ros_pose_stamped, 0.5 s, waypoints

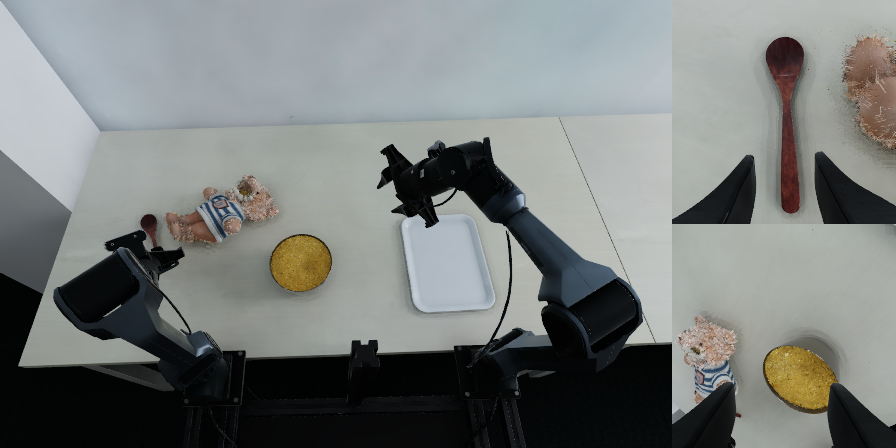R 282 -88 287, 28 37 -89, -75 -50 -44, 49. L 266 473 82, 68 35 -64, 42 -91 -5, 35. Camera -143 22 931, 49 0 -87, -2 -100 -1
right_pose: {position: {x: 0.2824, y: -0.0878, z: 0.2872}, orientation: {x: -0.865, y: 0.442, z: -0.041, w: 0.234}}
right_gripper: {position: 0.0490}
left_pose: {position: {x: 0.2656, y: 0.4728, z: 0.0823}, orientation: {x: -0.888, y: -0.185, z: -0.406, w: 0.112}}
left_gripper: {position: 0.0353}

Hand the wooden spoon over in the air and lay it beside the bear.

right_pose: {position: {x: 0.2825, y: -0.0877, z: 0.2869}, orientation: {x: -0.865, y: 0.442, z: -0.042, w: 0.234}}
right_gripper: {position: 0.0497}
left_pose: {position: {x: 0.2690, y: 0.4747, z: 0.1151}, orientation: {x: -0.867, y: -0.176, z: -0.448, w: 0.131}}
left_gripper: {position: 0.0360}
